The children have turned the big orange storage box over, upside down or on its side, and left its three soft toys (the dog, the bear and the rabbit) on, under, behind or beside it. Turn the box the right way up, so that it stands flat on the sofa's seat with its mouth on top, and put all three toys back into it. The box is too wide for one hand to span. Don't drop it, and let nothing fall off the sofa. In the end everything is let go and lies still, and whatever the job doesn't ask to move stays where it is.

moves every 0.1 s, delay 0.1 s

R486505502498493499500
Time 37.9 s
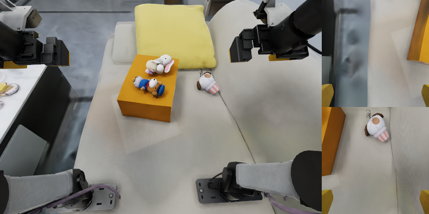C555 R563567333497588548600500505094 L422569329501589546600498502094

R471511505496487498500
R449520508492476496500
R437527511489470494500
R430530512488466492495
R429530512488465491495
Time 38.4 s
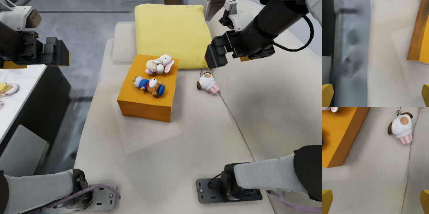C555 R545573335487592538594500533093 L422569329501589546600498502094

R429526513491463491494
R429521515494462492500
R429520514495462492500
R428520514495461492500
R438517513497466494500
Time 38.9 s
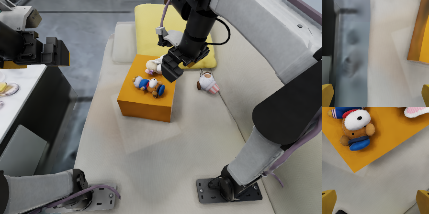C555 R516586341485598513566501575086 L422569329501589546600498502094

R449514512499471496500
R471505508501482498500
R486498506503490500500
R496495503503495501500
R498495503502497501500
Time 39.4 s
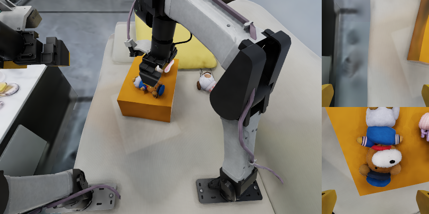C555 R501592345488599504542502591086 L422569329501589546600498502094

R498495503502498501500
R498495503502498501500
R499497502
hold
hold
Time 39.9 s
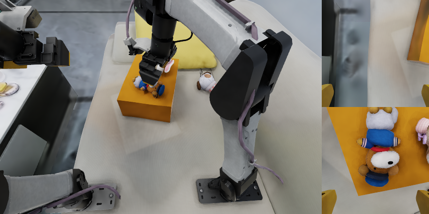C555 R500590345487599506540500591086 L422569329501589546600498502094

hold
hold
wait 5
R498507502500509499500
R497515504500518499500
R496526506499531499500
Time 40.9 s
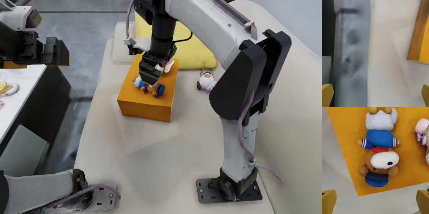C555 R500591346486599507543500590086 L422569329501589546600498502094

R498535503496541498500
R499540502497534499500
R499544502498524499500
R501539498498513499495
R501530496499507499495
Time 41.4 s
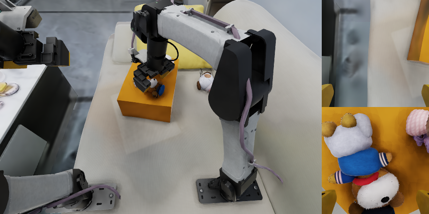C555 R497609349491599509572500570084 L422569329501589546600498502094

R501517496499504499490
R501507495500503500490
R501503496500502500490
R501503496500502500490
R500502496500501500490
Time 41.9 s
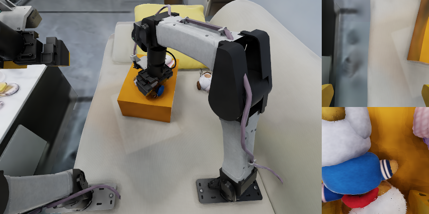C555 R497612349492599509573499568068 L422569329501589546600498502094

R500502495499501501490
R499502494499501501490
R499502493498501501490
R499502494498500501490
R498502495498500501490
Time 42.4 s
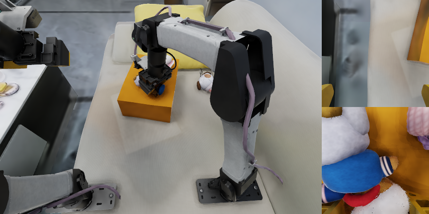C555 R498613349493599511575498567050 L422569329501589546600498502094

R499489495498499501490
R499476495498499501490
R498464498499499501490
R495455509505500503490
R496467514506501503495
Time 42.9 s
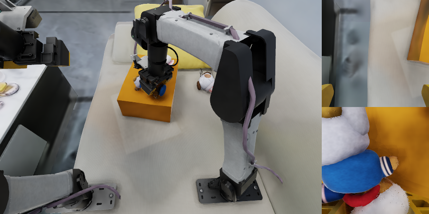C555 R499606344493600504574502567045 L422569329501589546600498502094

R498484513505501501495
R499495511503500500495
R500497511503500499505
R500495511504500500500
R500494511504500500500
